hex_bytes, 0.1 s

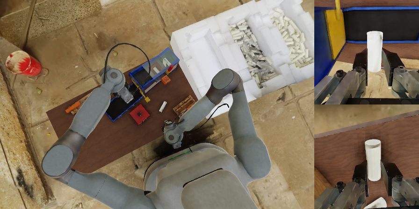R 72 1306 -10, -5 99 16, -95 0 -32, 19. L -176 1105 166, -1 100 -1, -75 -2 -66, 19. Camera 1493, 0 100 9, 100 0 0

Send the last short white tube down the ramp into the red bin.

7E48027F67FF7F0803FFF8047A37C580C7F880FFFF
